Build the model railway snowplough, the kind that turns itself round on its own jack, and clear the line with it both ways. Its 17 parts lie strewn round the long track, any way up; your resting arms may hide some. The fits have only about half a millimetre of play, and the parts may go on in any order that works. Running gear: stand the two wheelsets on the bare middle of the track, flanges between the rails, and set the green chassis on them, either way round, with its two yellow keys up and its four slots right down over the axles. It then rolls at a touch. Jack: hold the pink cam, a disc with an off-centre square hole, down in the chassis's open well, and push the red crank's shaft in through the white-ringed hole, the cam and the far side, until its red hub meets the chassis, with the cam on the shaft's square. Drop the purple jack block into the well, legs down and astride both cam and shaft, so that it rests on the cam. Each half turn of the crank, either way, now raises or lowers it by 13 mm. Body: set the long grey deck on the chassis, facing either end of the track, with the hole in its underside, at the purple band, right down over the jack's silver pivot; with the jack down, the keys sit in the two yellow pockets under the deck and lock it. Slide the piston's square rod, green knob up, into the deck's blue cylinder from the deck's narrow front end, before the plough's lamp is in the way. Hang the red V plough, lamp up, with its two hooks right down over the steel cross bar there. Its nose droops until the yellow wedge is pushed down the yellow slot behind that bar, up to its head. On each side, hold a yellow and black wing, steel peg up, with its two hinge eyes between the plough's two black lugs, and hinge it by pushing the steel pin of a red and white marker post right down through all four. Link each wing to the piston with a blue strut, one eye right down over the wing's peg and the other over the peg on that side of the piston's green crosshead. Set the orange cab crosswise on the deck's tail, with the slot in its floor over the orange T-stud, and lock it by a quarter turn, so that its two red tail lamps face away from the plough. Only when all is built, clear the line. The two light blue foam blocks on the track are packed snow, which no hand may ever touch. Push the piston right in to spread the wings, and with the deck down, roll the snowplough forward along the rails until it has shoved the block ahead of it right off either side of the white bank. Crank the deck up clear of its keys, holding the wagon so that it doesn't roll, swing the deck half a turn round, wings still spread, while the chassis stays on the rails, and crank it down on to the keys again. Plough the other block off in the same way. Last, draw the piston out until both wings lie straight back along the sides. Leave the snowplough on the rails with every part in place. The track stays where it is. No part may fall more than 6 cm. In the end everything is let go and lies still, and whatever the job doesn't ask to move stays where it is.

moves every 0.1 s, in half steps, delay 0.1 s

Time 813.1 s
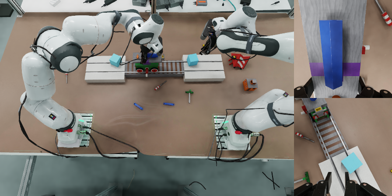C569 R579726412472595512541501591029e647617305 L485751416474596500501501400077e411640354

L498518496
L500514498
L500512498
L500512498
L500512498
L500512498
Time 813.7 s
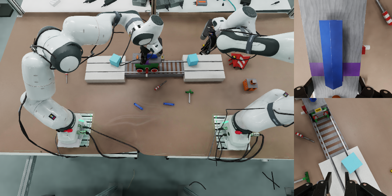C569 R579726412472595512541501591029e647617305 L485752416474596501501501400077e411640354

L500508498
L502506500
hold
hold
hold
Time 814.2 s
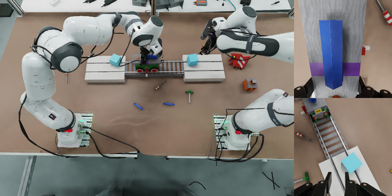C569 R579726412472595512541501591029e647617305 L485754415474596501501501400077e411640354

hold
hold
L502500502
L502500504
L502500504
L502500504
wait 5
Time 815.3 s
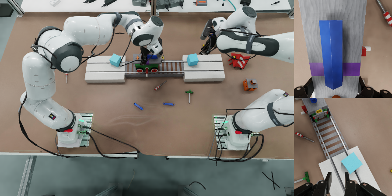C569 R579726412472595512541501591029e647617305 L485754416474597500501501400077e412640354

hold
L496500498
L496500498
L496500498
L496500498
L496500498
L496500498
L496500498
L496500498
L496500498
L498500496
L498500496
L498500496
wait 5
L502498498
L502502498
L502504498
L502506498
L502508498
L504510498
L504512500
L506516502
L506522502
L506524502
L506528502
L506534500
L506532500
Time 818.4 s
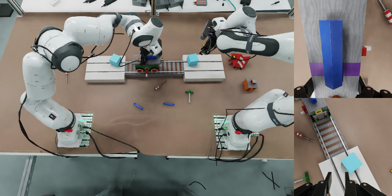C569 R579726412472595512541501591029e647617305 L485755416473596501501501400077e412640355

L504532498
L504528496
L504526498
L504524498
L504522498
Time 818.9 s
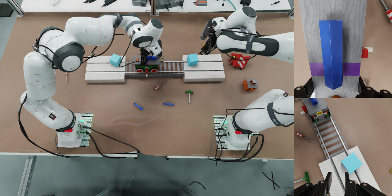C569 R579726412472595512541501591029e647617305 L485757416473596501500501400077e412641355

L504522498
L504522498
L504520498
L504520498
L504518498
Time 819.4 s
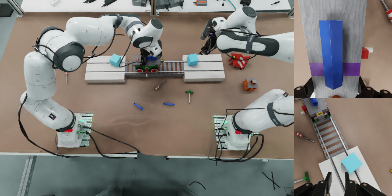C569 R579726412472595512541501591029e647617305 L485758416473596501500501400077e412642356

L504516498
L504512498
L504506498
L504502498
L504502498
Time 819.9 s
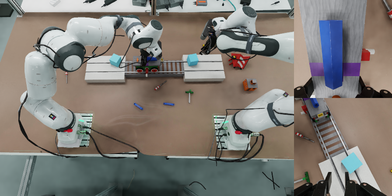C569 R579726412472595512541501591029e647617305 L485760416474596500501501400077e413642356

L502502498
L502502498
hold
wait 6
L500502498498498500514
L500502498498498500511
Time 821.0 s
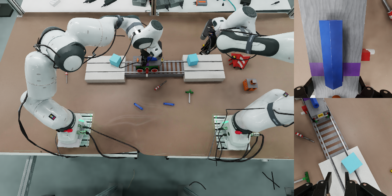C569 R579726412472595512541501591029e647617305 L485760416474596501501501400077e413642356

L500502498498498500511
L500502498498500500508
hold
L498496502
L498494504
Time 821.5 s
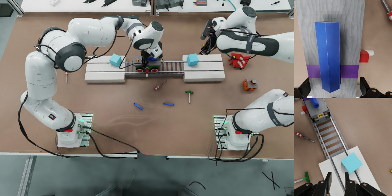C569 R579726412472595512541501591029e647617305 L486761415474596500502501400087e413643356

L498494504
L498494504
L498494504
L498494504
L498496502
L498496502
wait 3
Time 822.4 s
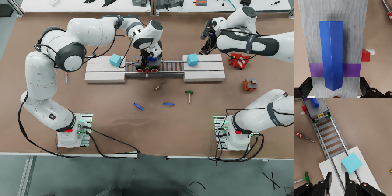C569 R579726412472595512541501591029e647617305 L485761416474597500501500400087e413643356

hold
hold
R532510490500496496540 L504482498
R562522481500492494540 L510466498
R606538467500488490540 L514452498
R636548451498484488540 L516442498
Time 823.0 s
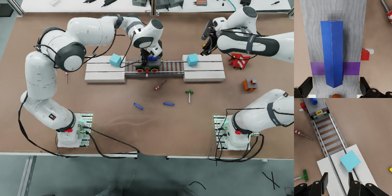C569 R583728413474596512540499592049e647617305 L486759416474596499501500400087e413642356

R655550437498480488533 L516438496
R655544427498480490521 L514438496
R651540421498478492508 L496428494504494492500
R647538421500478494500 L478420494506490486500
R643540421500478494500 L434424489510482478500
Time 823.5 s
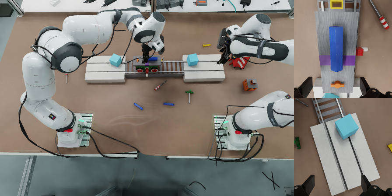C569 R612739407483598508531498595088e650618299 L488747416476597499502500400087e410639353

R641542423500478494500 L392430487514478470500
R637544425498478492500 L360446483516474464500
R635544427498478492500 L338456476518472462500
R633544431498478492500 L330462470518470460500
R631544433498478494500 L330464468518468460500
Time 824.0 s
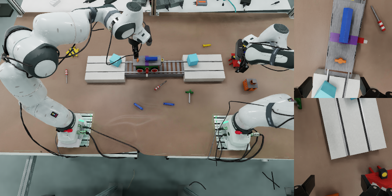C569 R642748397491600504519498598088e653620292 L473735416496600501517502402087e395625338

R631546437498478494500 L340466468516470462500
R633550439498478494500 L350466473514470464500
R629554445498478492500 L370470475514474468500
R624558451496480492500 L388472481512478472500
R602564459496482492500 L412478483510482478500
